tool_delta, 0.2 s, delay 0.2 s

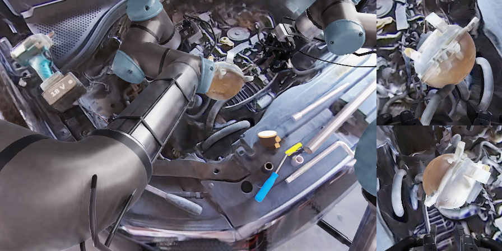R 253 728 525, -45 89 -8, -29 -6 95, 32. L 18 720 481, 38 93 2, 40 -14 -90, 71. Camera 793, 1 92 39, 100 -1 0

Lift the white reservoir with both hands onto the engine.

R500501492500499500499 L501499494500500500500
